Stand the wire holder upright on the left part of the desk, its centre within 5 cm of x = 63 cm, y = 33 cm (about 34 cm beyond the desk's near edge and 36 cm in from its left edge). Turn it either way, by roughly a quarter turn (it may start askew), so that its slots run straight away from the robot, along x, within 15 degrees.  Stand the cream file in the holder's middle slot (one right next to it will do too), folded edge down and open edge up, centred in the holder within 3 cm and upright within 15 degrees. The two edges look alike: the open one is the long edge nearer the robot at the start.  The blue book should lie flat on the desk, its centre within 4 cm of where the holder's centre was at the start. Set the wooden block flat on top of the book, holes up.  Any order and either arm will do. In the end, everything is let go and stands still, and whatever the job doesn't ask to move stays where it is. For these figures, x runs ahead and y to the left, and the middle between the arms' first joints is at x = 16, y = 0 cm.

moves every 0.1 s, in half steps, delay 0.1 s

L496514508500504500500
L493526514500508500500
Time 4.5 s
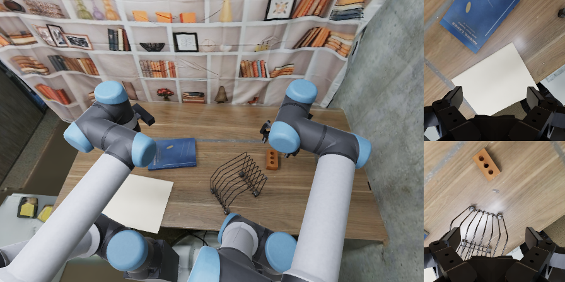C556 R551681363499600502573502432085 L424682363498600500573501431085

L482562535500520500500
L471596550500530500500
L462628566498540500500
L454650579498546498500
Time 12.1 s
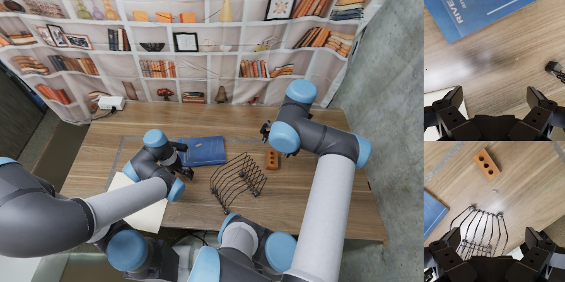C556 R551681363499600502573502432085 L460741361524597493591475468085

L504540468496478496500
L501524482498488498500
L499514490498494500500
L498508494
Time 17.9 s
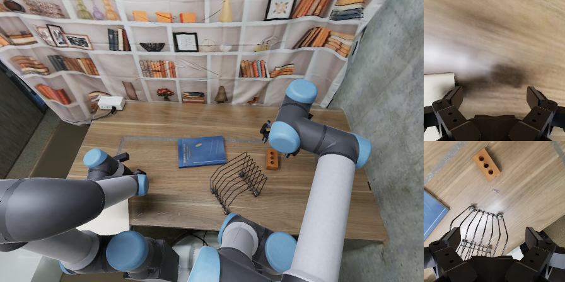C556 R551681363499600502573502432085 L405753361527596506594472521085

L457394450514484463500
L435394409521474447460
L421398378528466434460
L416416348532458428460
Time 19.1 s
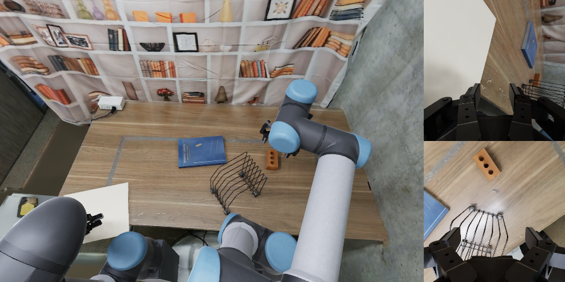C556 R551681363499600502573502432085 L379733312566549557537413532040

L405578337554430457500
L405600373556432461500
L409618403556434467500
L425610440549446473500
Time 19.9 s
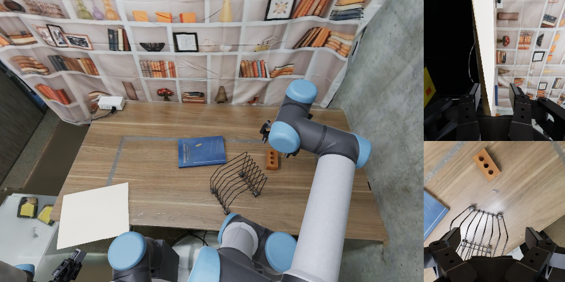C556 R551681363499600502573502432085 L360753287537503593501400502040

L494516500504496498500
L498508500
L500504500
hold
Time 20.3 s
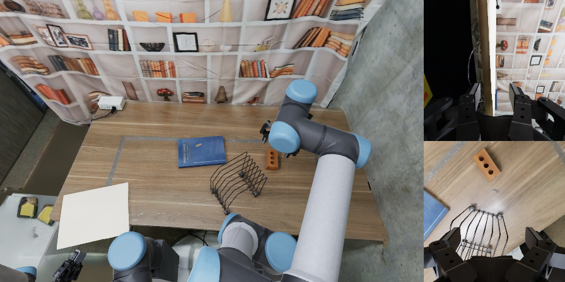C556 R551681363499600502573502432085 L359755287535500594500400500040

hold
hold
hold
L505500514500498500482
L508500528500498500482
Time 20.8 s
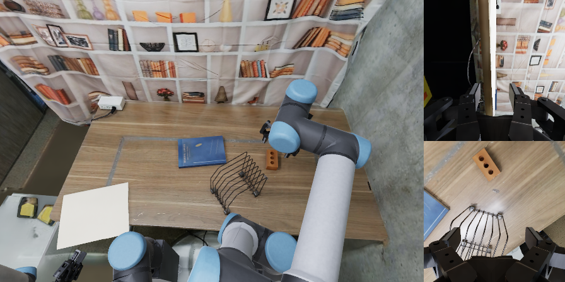C556 R551681363499600502573502432085 L359756287534500594500400500040

L517500557500500500482
L524500581
L529500593500500500493
L531500596
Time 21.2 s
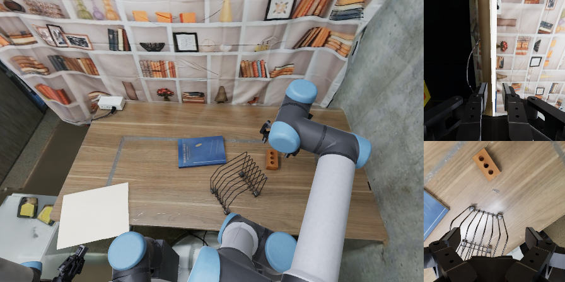C556 R551681363499600502573502432085 L361756294534499594499400500022

L526498579
L521498561
L514498539498500502478
L509498524498502502478
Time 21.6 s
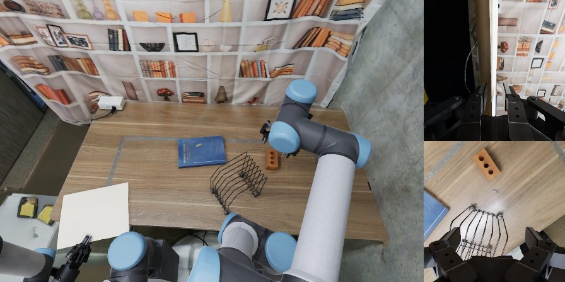C556 R551681363499600502573502432085 L364756303534499594499400500022

L505498514500502502478
L502498508
L502496504500500502489
hold
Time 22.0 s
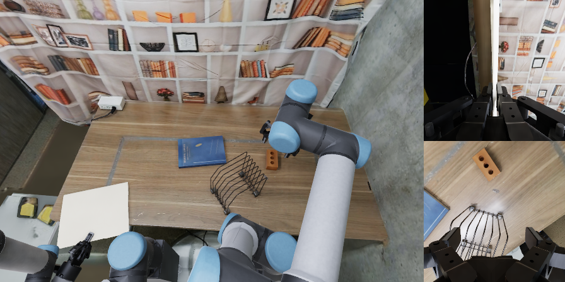C556 R551681363499600502573502432085 L364756305534500594500400500004

hold
hold
hold
hold
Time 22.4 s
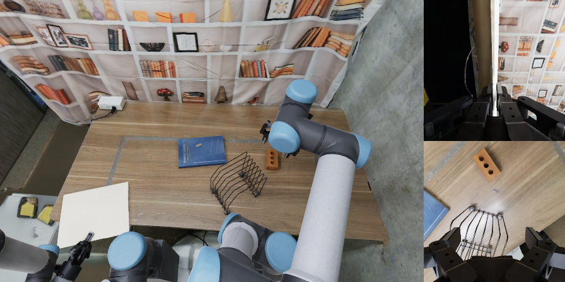C556 R551681363499600502573502432085 L364756305534500594500400500004

hold
hold
hold
hold
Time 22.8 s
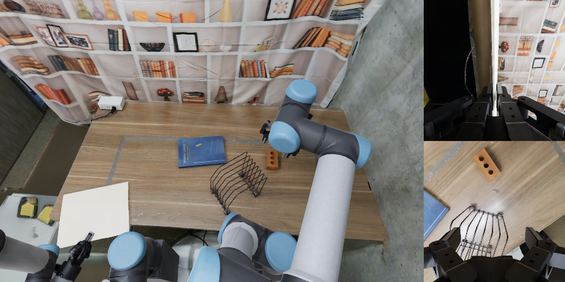C556 R551681363499600502573502432085 L364755305534500594500400500004

hold
R488506495500502500481
R475512487500506500481
R438524471500514500481
R407536455498522500490
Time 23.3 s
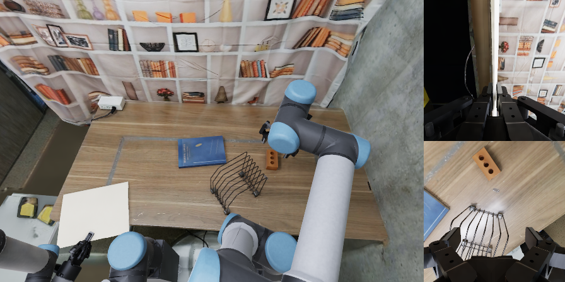C556 R549682362499600502572502431072 L364755305534500594500400500004

R376550439498528498494
R354560430498534498500
R354574432498536498500
R360584440498536498500
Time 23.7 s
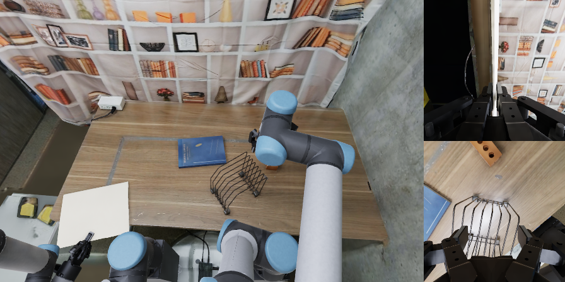C556 R534688355500600501563501423066 L364755305534500594500400500004

R391582456498530500500
R418576470498524500500
R447558483498516500500
R467542492500510500500
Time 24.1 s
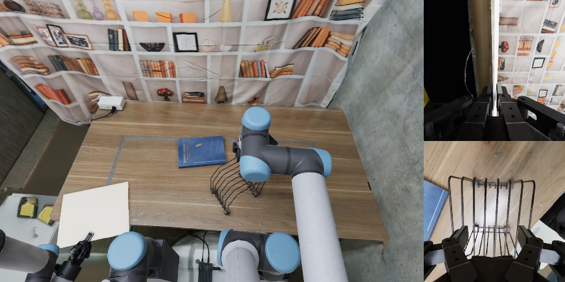C556 R522696351500600500554500416066 L364755305534500594500400500004

R482526495
R490514499
R496508498
R498504498
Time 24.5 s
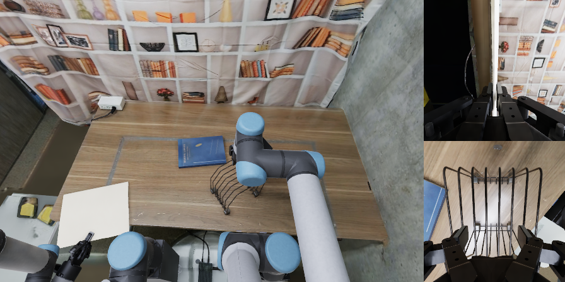C556 R519700350500600500551500414066 L364756305534500594500400500004

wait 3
R498510498
R496516498
R496528498
R496536500
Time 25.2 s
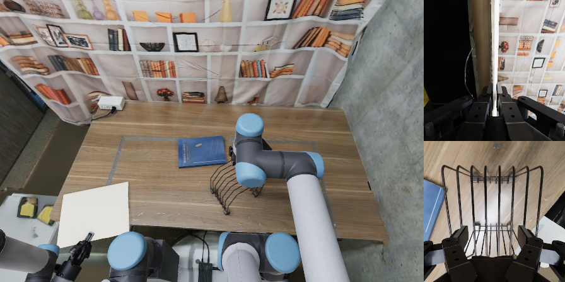C556 R519701350500600500551500414066 L364756305534500594500400500004

R498534500
R498530500
R500520500
R500512500
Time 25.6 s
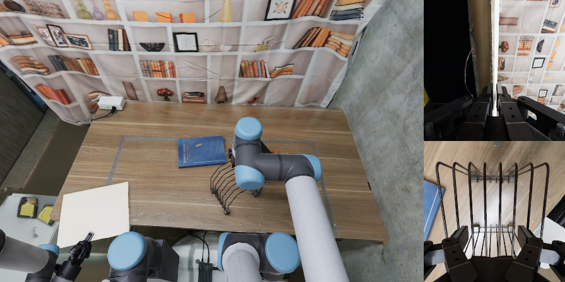C556 R518705350500600500551500414066 L364756305534500594500400500004

R500508500
R500504500
hold
hold
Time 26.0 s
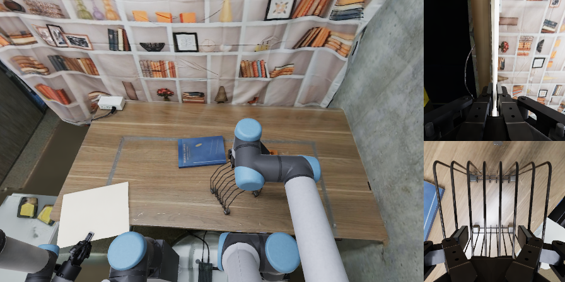C556 R518706350500600500551500414066 L364756305534500594500400500004

hold
R500500500498500500460
R500500500498500500460
R500500500498500500460
hold
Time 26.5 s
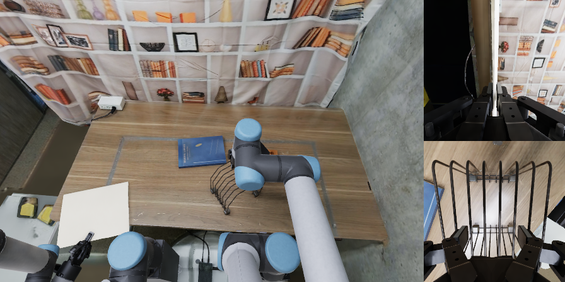C556 R518706350500600500551500414062 L364756305534500594500400500004

R500492502500500500460
R500484502500498500460
R488454507500492500460
R479424511500484500490
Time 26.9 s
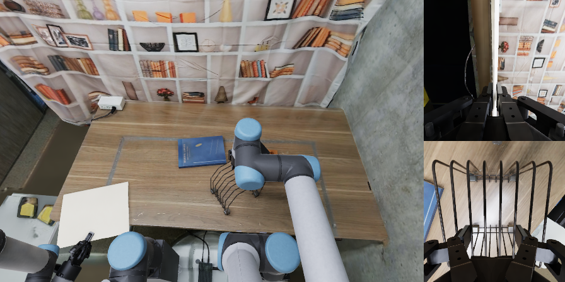C556 R518706349500600499551500414057 L364756305534500594500400500004

R447396527502474500490
R420378538502464500490
R385384554502456500490
R357398566502452500490
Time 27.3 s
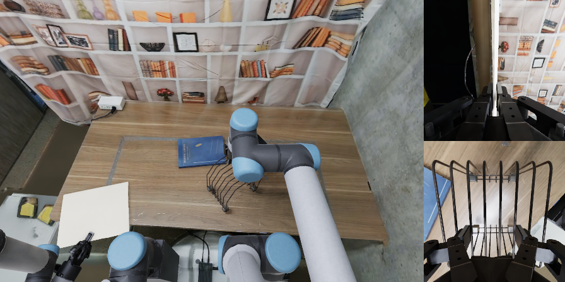C556 R513696352500600499559500419057 L364756305534500594500400500004

R336422575502450500490
R320442582502450500490
R310462585500448500490
R306478587500448500490
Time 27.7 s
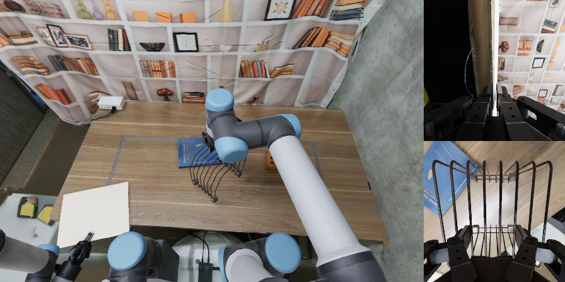C556 R495686360500600500574500433057 L364756305534500594500400500004

R305492589500448500490
R303500589502448500490
R303510589502448500490
R303516589502448502490
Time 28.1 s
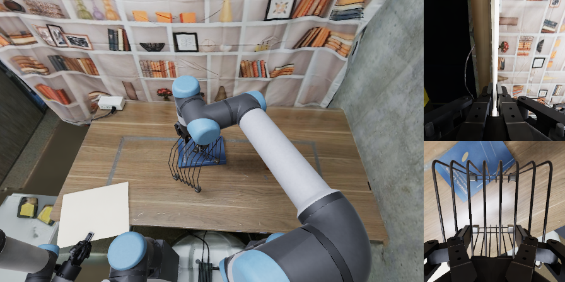C556 R469685372501600499588499453057 L364756305534500594500400500004

R302524587502448502490
R304528587502448502490
R304536587502448502490
R306540587502448500490
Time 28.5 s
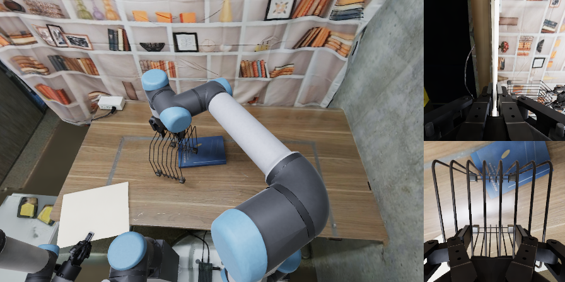C556 R446688382500600499596500473057 L364756305534500594500400500004

R308548587500454500490
R310554585500458500490
R326560578500468500490
R340564571500476502490
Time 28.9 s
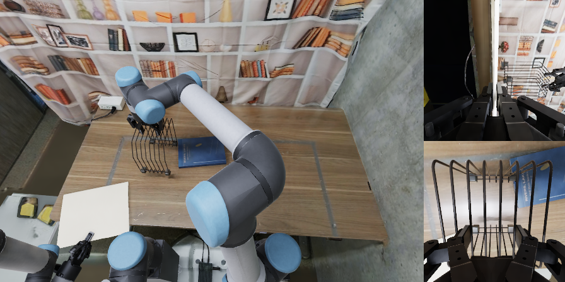C556 R426694391501600499599499490057 L364756305534500594500400500004

R375562555502484502490
R402558543502492502490
R436548530
R459538518
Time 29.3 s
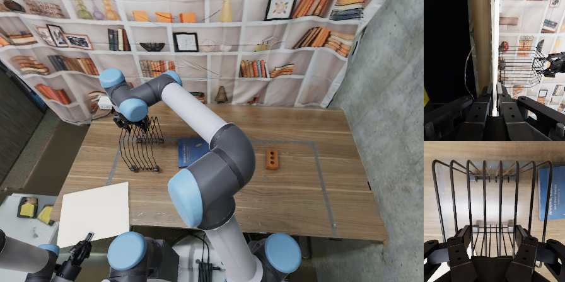C556 R409702399500600500600500498057 L364756305534500594500400500004

R477528511
R488518507
R492510506
R496504504
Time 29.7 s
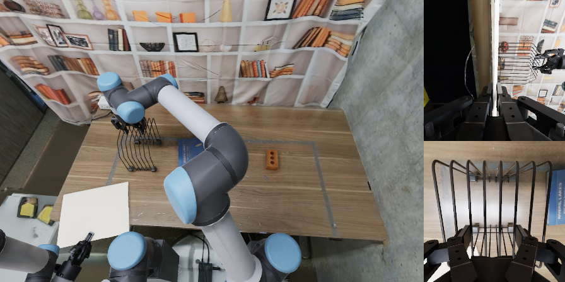C556 R406706400500600500600500498057 L364756305534500594500400500004

R498502502
hold
R498500502500500500514
R498498502500500500509
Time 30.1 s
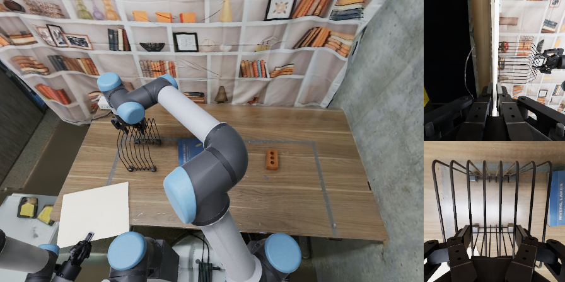C556 R406706400500600500600500498057 L364756305534500594500400500004

R498498502500500500509
R498498502500500500509
R498496502500500500506
hold
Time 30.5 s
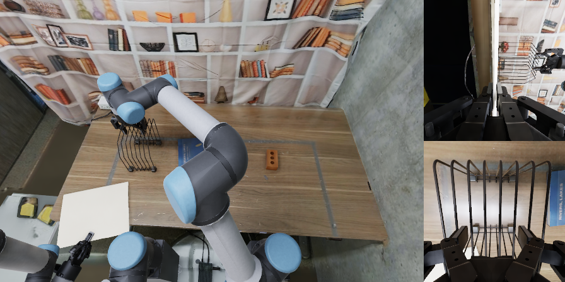C556 R406706400500600500600500498067 L364756305534500594500400500004

hold
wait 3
R500494500
R500486500
R510466503
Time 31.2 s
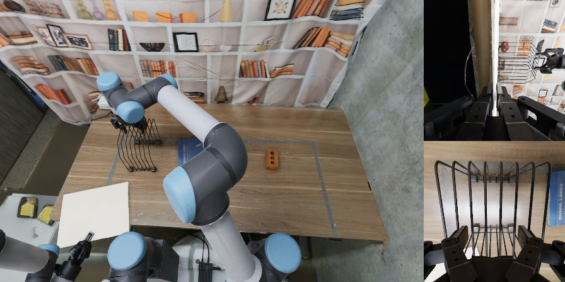C556 R406706400500600500600500498066 L364756305534500594500400500004

R520446505
R559432515500498500500
R594424525500496500500
R632436537500494500519
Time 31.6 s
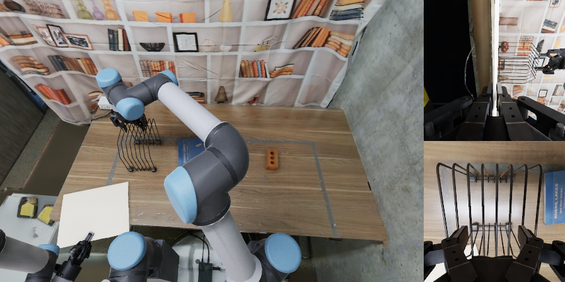C556 R409700401500600499600500499066 L364756305534500594500400500004

R659452545500494500519
R675482552500494500519
R681508558502494500519
R678542560502494502506
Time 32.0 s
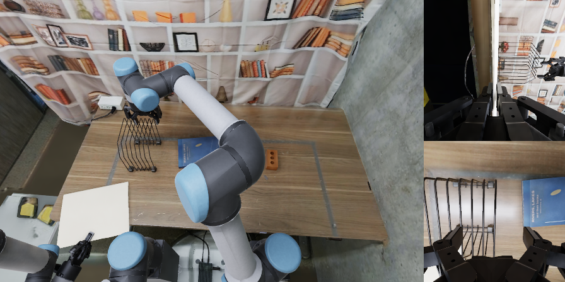C556 R428696407501600499600499501085 L364756305534500594500400500004

R672568563
R656596564500494502500
R644618564
R626636563500494500500
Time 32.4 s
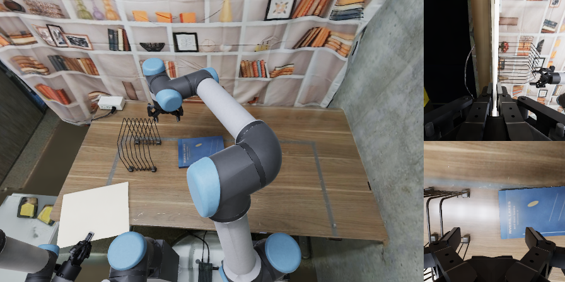C556 R445703414500600500600500503085 L364756305534500594500400500004

R612650564
R598662563500494500500
R588672563500494500500
R576672562500494500500
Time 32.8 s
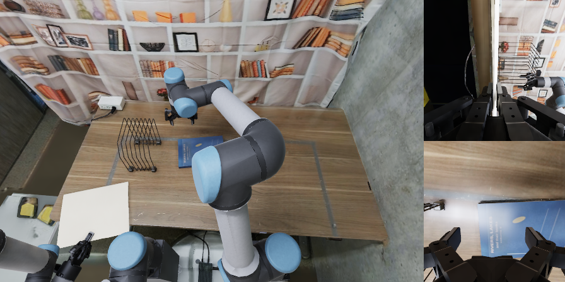C556 R458720422500600500600500506085 L364756305534500594500400500004

R567670560500494500500
R555644551
R544618542
R532584528
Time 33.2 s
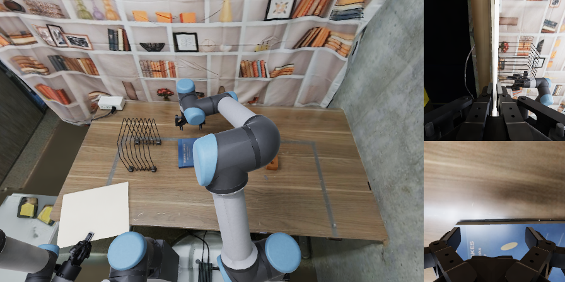C556 R466739429500600500600500508085 L364756305534500594500400500004

R521556519
R515534509
R510520505
R508512502
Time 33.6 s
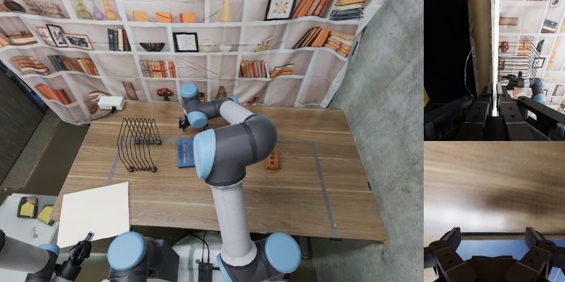C556 R468747432500600500600500509085 L364756305534500594500400500004

R508508500
R508506500
R506504500
R506504500
R506504498
R506504498
R506504498
R506504500
R506502500
R506502500
R506502500
R504502498
R504502498
R504502498
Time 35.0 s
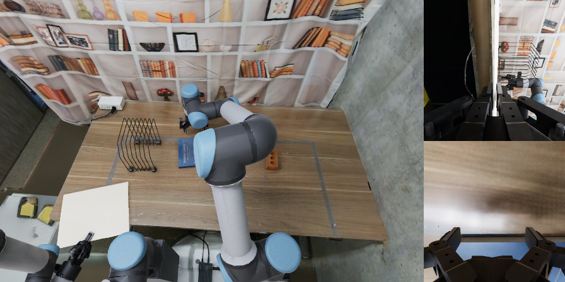C556 R469748432500600500600500509085 L364756305534500594500400500004

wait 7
R504494506
R511490509
R527484515
R543480520
R553486515
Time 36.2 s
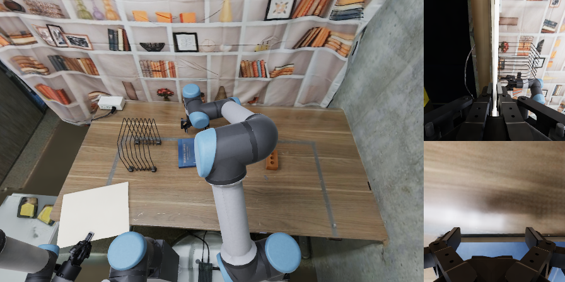C556 R471748433500600500600500509085 L364756305534500594500400500004

R557496509
R548504499
R540510494
R526510493
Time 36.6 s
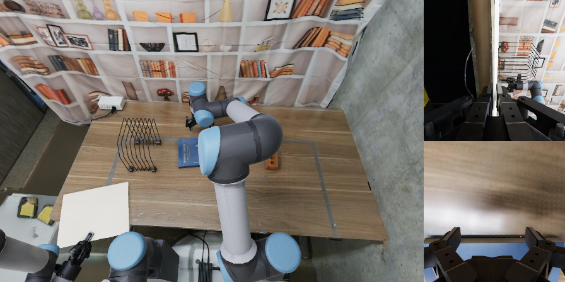C556 R477747434500600500600500509085 L364756305534500594500400500004

R516506495
R510504495
R504500498
hold
